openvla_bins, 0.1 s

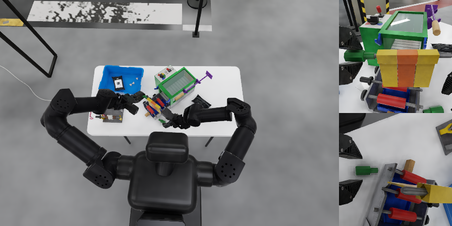R -26 61 1288, -44 8 90, 50 -81 31, 40. L -187 -120 1224, 52 -33 79, -39 73 56, 23. Camera 1294, 0 -36 -93

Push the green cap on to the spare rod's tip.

128 127 128 128 128 128 93 127 119 131 128 133 137 0
